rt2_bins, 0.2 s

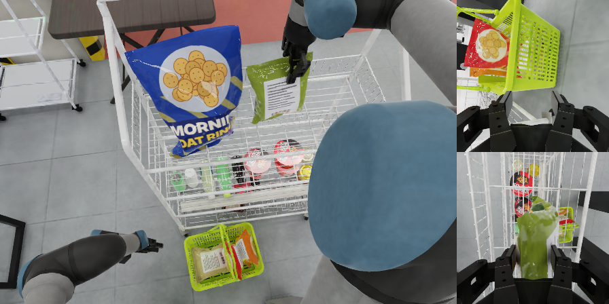R 630 -230 1059, -10 7 -99, -99 -2 10, 42. L 374 301 200, -20 -82 -53, -15 56 -81, 50. Camera 152 1 1651, 42 -7 -91, -15 -99 1

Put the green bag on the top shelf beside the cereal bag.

0 129 126 127 128 126 128 127 128 128 128 128 128 128 105
